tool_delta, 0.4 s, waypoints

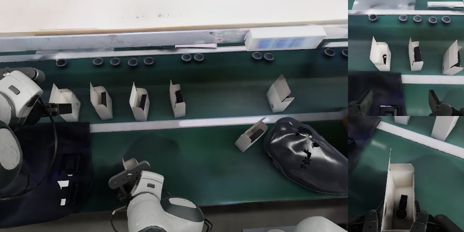R -136 758 134, -27 82 50, 88 0 47, 50. L -357 530 291, -3 86 51, 100 0 6, 89. Camera 852, 0 89 45, 100 0 0

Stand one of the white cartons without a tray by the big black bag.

R505499499499502500540 L502425587500506499500
